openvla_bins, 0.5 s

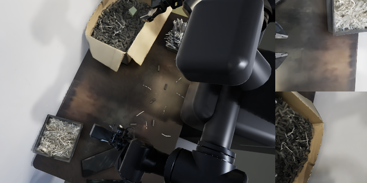R 14 -375 806, -80 5 59, 10 -97 23, 107. L -123 182 822, -42 -7 90, 40 -91 12, 28. Camera 953, 0 -25 -97

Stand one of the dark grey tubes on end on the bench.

128 128 128 128 128 128 255 164 117 156 117 155 104 65
